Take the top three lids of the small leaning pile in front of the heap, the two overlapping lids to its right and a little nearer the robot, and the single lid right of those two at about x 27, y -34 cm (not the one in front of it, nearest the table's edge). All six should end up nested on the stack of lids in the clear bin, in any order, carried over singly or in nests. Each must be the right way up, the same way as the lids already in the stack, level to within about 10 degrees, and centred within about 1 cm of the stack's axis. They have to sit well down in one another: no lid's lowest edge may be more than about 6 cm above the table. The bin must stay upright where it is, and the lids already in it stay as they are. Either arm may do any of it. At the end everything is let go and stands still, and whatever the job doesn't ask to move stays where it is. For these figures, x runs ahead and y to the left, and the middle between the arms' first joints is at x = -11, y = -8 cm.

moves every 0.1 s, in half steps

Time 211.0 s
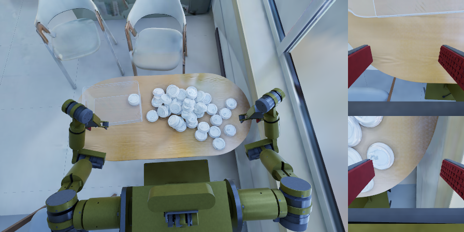C571 R607778337501600500600499502085e619748294 L387776326497600502600503508085e380747280

L512502501502498498500
R496496504 L522502503
R496496504 L548504505504496494500
R498498504 L570504508509494489500
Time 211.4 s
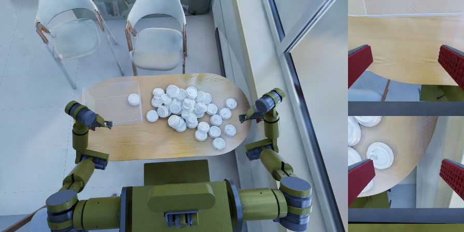C571 R607778337502600500600498502084e619748294 L395776327501600505599499511084e385749280

R498498504 L594508508505494484500e544512501
L612510509499492484500e554508505
L618510511501492484500
L622510511503492482500
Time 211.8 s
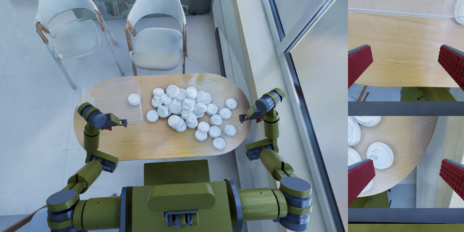C571 R607778337502600500600498502084e619748294 L419778329513599507597485518084e397752279

L622510509505492482500
L622510509505492482500e539516484
L620512507505492482500e529516484
L616512509507492484500
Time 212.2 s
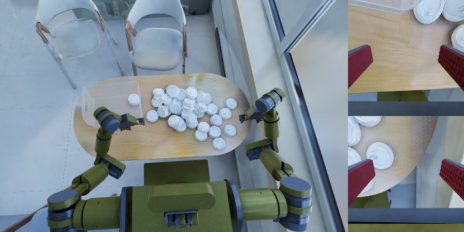C571 R607778337502600500600498502084e619748294 L446781331527595513592471524084e407756276

L618512509509492485500
L620512507511490485500
L620512507515488485500e504524468
L618512507519488483500e488526467
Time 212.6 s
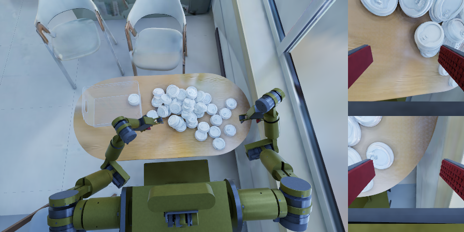C571 R607778337502600500600498502084e619748294 L474782334538589526585455529084e414760268

L598518508527486490500
L588518509533484492500
L561528512520490495500e495524458
L535536516508496498500
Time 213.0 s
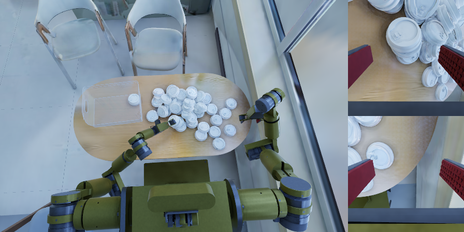C571 R607778337502600500600498502084e619748294 L491786337540580545578444528084e414766258

L515526521
L505518512
L502508506
hold
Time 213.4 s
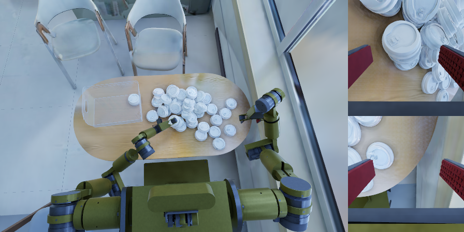C571 R607778337502600500600498502084e619748294 L492789339540579546578444528084e414766258

hold
hold
L500508508
L501516514
L503530524498502500500
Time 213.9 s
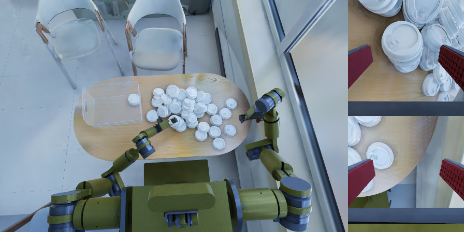C571 R607778337502600500600498502084e619748294 L493792341540579546578444528084e414766258

L502542532
L502538530
L506532526498500502500
L505522518e493492520
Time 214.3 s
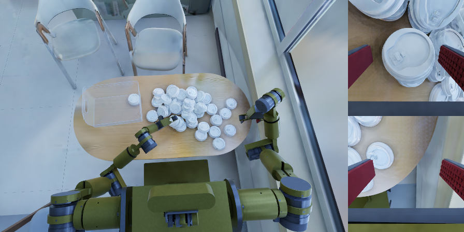C571 R607778337502600500600498502084e619748294 L494800347540580544578445529084e412766260

L501514512e487494515
L500506508502500502475
L500502502502500502475
L500500500500500500483
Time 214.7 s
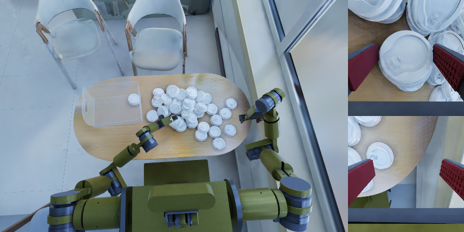C571 R607778337502600500600498502084e619748294 L494801349540580545579445528071e411765261

L500500500500500500490
L500500500500500500490
L500500500500500500490
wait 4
L494488500
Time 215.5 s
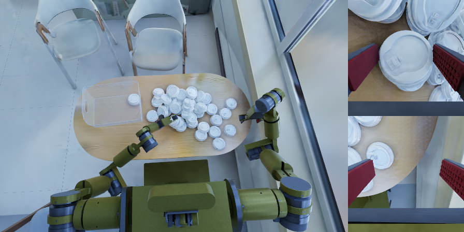C571 R607778337502600500600498502084e619748294 L494800348540580545579445529071e411765262

L488478497
L474454494502502500490
L460436492502504502490
L435436482502524508490
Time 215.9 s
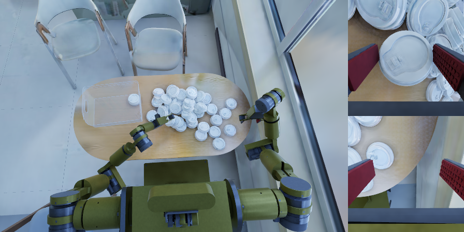C571 R607778337502600500600498502084e619748294 L487791346540581543581447524071e407763265

L412442473501544514490
L398454472501554514490
L396464470501562514490
L389472477507560512490
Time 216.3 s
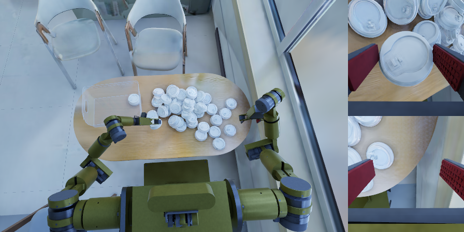C571 R607778337502600500600498502084e619748294 L469783339546585525589455490071e389756274

L391474483513558511490
L388482493521552511490
L387488505527548510490
L386500523533544512490
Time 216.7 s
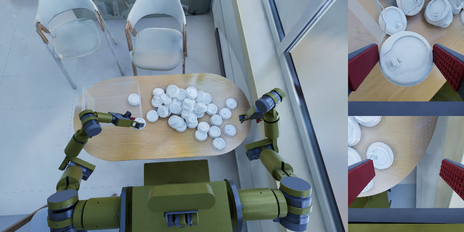C571 R607778337502600500600498502084e619748294 L443778338549585520575471441071e364748270

L385506539541540513490
L408514556539522512490
L433522572537504512490e487522451
L465532580524498507490e517526481
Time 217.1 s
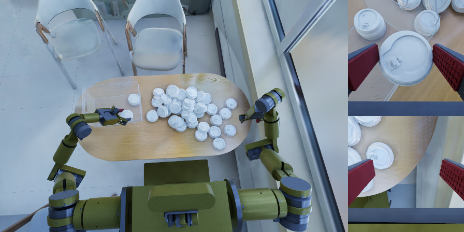C571 R607778337502600500600498502084e619748294 L425781352545581538567497426071e355747261

L491540580510494501490
L498536568
L501534550
L502522532
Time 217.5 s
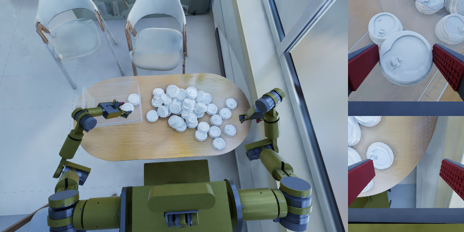C571 R607778337502600500600498502084e619748294 L424788365544580542569500428071e359749263

L501514518
L501508510
L502502502
hold
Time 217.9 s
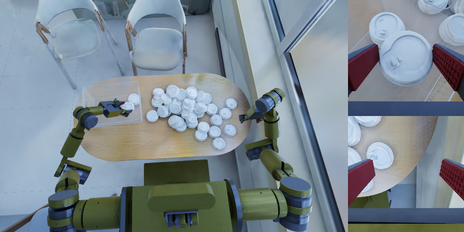C571 R607778337502600500600498502084e619748294 L424790367544580542569500428071e361749265

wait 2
L501500510
L505502520
L513506543
L520508561
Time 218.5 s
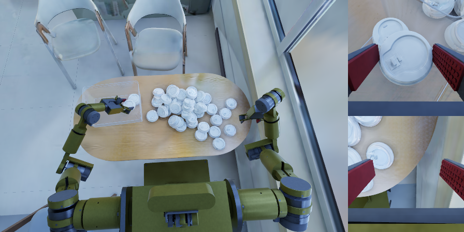C571 R607778337502600500600498502084e619748294 L426791374544580542569500428070e364748269

L522508569
L522510571
L517520549
L510530527
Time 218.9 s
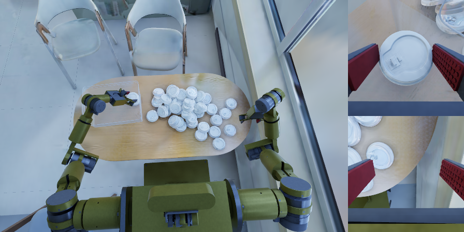C571 R607778337502600500600498502084e619748294 L430794387544579542569500428070e370744278

L505528510
L502518502
L500508500498500500514
L500502500498500500514
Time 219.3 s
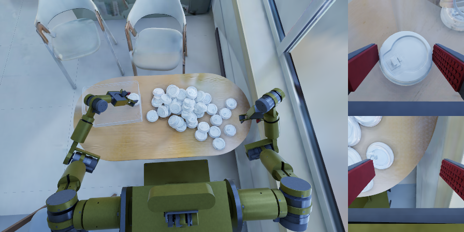C571 R607778337502600500600498502084e619748294 L430798388543580542570500428075e371745279

L500500502500500500510
hold
hold
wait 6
L494492494
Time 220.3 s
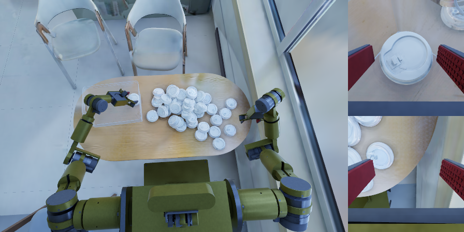C571 R607778337502600500600498502084e619748294 L430798387544580541569500428081e371745278

L491482487
L486466467
L479454447
L479456419
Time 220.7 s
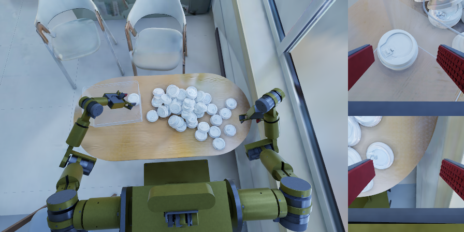C571 R607778337502600500600498502084e619748294 L428790378544580541569500427081e366746273

L482460395
L489466387
L497466386498504500500
L516474397484504497500
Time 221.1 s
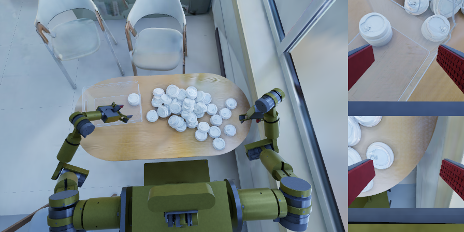C571 R607778337502600500600498502084e619748294 L426782357545580540568499427081e358749261

L536478410472502494500e509496517
L568482436465486488500e546506541
L599486452459468483500
L610494467465462486500
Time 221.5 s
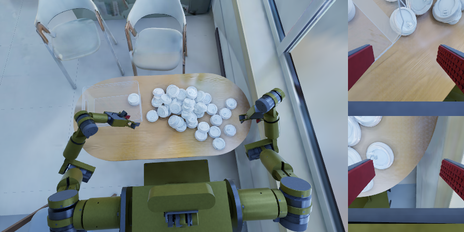C571 R607778337502600500600498502084e619748294 L442780340548585522578471444081e368751268

L612504479469458486500
L613512485473454486500
L613518489475452486500
L613522489481450485500
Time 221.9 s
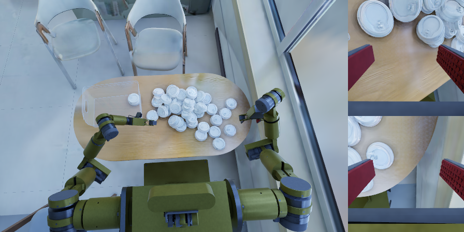C571 R607778337502600500600498502084e619748294 L465783338548584524588454485081e388758270

L613522493489446487500
L601524494499448486500e598548438
L592524496507452484500
L566530504501470490500
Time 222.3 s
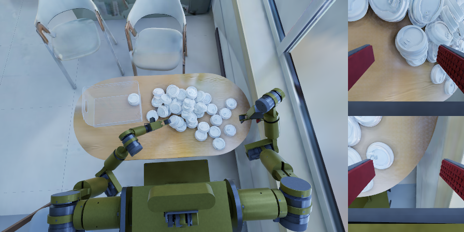C571 R607778337502600500600498502084e619748294 L485788337545580541582445518081e406767259

L545536511496488496500
L523526515498494498500
L511516509e489498509
L504508506e487496511
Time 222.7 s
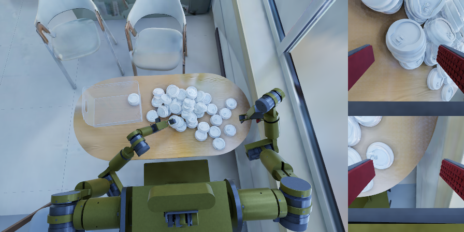C571 R607778337502600500600498502084e619748294 L490793340545579541579443522081e410767257

L498502502
hold
hold
L502506508
L505512512
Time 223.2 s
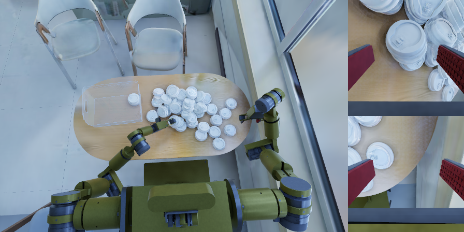C571 R607778337502600500600498502084e619748294 L491794341545579541580444522081e409767259

L513524523498502502500
L516532535496502502500e498484532
L514530533e494486530
L510528529
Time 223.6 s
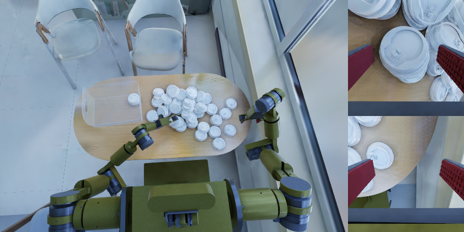C571 R607778337502600500600498502084e619748294 L494799346545580540580444521081e409765263

L507520518
L505510510
L504506504500500500478
L500502500500500500478e491496509
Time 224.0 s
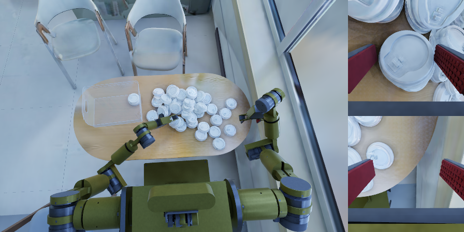C571 R607778337502600500600498502084e619748294 L495803349545580540580445522073e409764264

L500500500500500500485e491496509
L498500502500500500490
L500500500500500500490
L500500500500500500490
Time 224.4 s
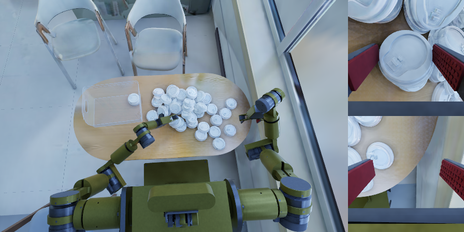C571 R607778337502600500600498502084e619748294 L495802349545580539580444522070e408764264

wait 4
L494490498
L488478493
L477456487
L465438480502502502490
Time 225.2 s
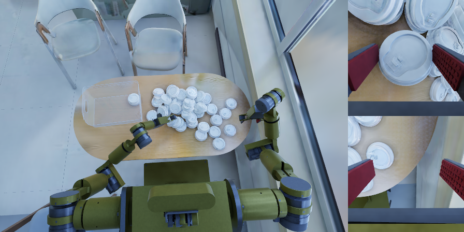C571 R607778337502600500600498502084e619748294 L492798347544581539580445522070e407763265

L439436476505520508490
L416440471509534513490
L398450472507548514490
L392460471505560516490
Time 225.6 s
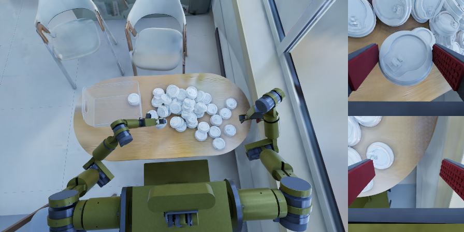C571 R607778337502600500600498502084e619748294 L476785340547583530587451497070e392759271

L383464483511556515490
L384470489515554513490
L384478501521550513490
L381486509527548512490
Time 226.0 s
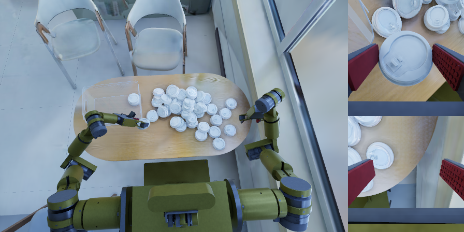C571 R607778337502600500600498502084e619748294 L449778337549585519579467448070e366747272

L382498525533542512490e423480455
L383506541539536514490e433490442
L412514559539518512490
L439520576537500510490
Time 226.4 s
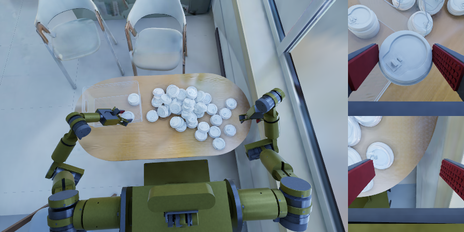C571 R607778337502600500600498502084e619748294 L427779349546582536568494427070e353745263

L469532578522496505490
L491540578506496500490
L498536566
L501532550
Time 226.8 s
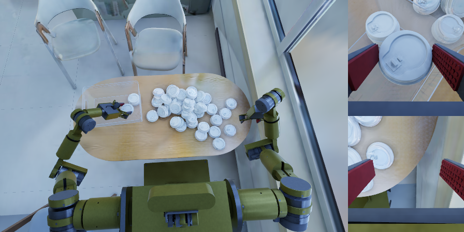C571 R607778337502600500600498502084e619748294 L424787364544580541569499428070e356747263

L502522532
L501512518
L500504508
hold
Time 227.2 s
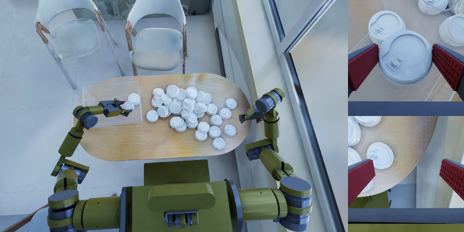C571 R607778337502600500600498502084e619748294 L424790368544580541569499428070e358747265

hold
hold
L503502510
L507502520
L513502543
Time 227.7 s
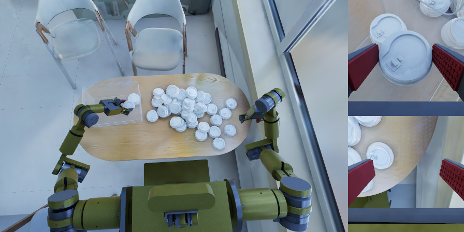C571 R607778337502600500600498502084e619748294 L425790371544580541569499428070e360746268

L518504561
L522504567
L522504569
L515516547
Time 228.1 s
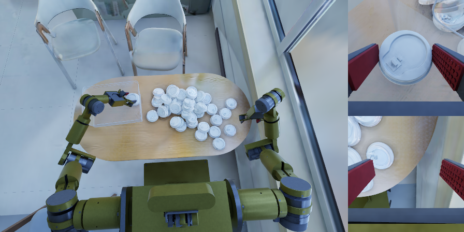C571 R607778337502600500600498502084e619748294 L429792385544580542569500428070e367742278

L510528527
L505526510
L500518502
L500510500500500500514
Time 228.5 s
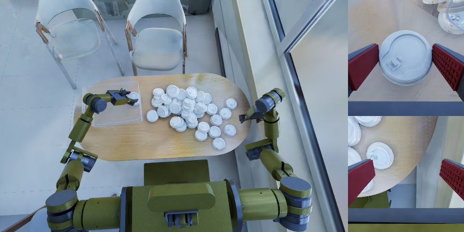C571 R607778337502600500600498502084e619748294 L430796388544580542569500428070e369742280

L500502498500500500514
L500500500500500500511
hold
hold
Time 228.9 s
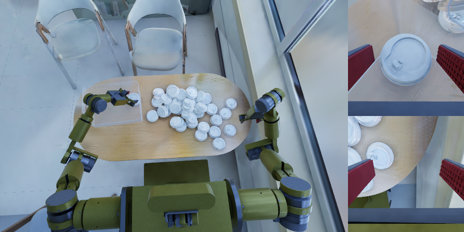C571 R607778337502600500600498502084e619748294 L430796388544580542569499428081e369743279

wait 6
R492502500498506500500 L494492494
R482504501496510500500 L491482487
R462508504492520502500 L488466467
R446512505488530503500e461492514 L481456449500500502500
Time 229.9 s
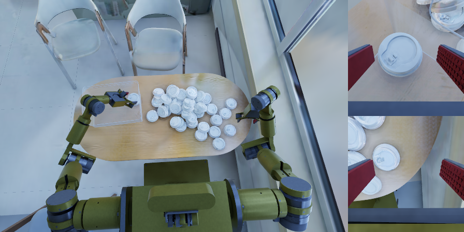C571 R603779337501600496600499493084e615748295 L430792384544580541569500427081e367743278

R426514505486540505500e449488517 L481460419498500504500
R413516507482548503500 L483468393496500506500
R405518506480548505500 L489472387496500506500
R403518506480550505500 L495470387496502504500
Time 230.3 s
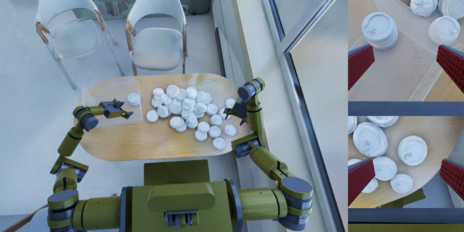C571 R585783338495598483591497458084e601745299 L427784363542582539569500428081e358745267

R403518506480550505500 L516474399484502499500
R403518506480550505500e461480510 L534480410474502494500e511500513
R403516506480550505500e473482510 L570484434471490490500e546510535
R411518507480548503500 L605488450467476486500
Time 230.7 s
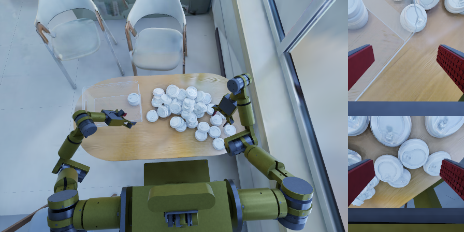C571 R562788340482594472563489423084e590741300 L436780342544587524573481435081e362747269

R418518505482544503500 L618496463473472486500
R426518503486538505500 L622508471477468489500
R444526497490524503500e506510494 L624518476479464489500
R463534490494514502500e522520493 L623522482483460489500
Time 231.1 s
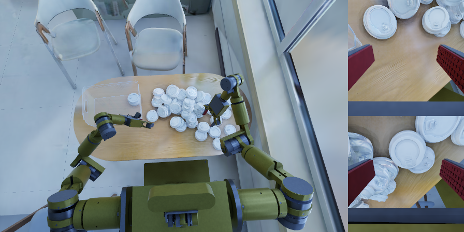C571 R547792341472591469543483411084e585740300 L462782337545587521586464463081e381753274

R487530491498506500500 L623528482491458489500
R494520494 L619530483497456490500
R498510496 L605528484511456489500
R500502498e532502508 L593526490523456489500e599564394
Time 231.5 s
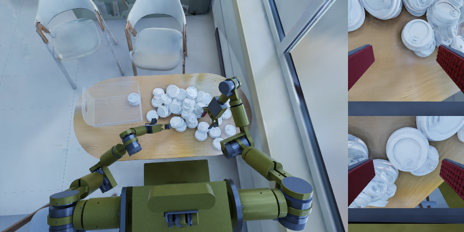C571 R545796339471590469541482411084e587743298 L484788335541581541590457493081e400763265

Re539500512 L568532496512472493500e581542419
R506502500 L548536509500488496500
L521526517
L509514513
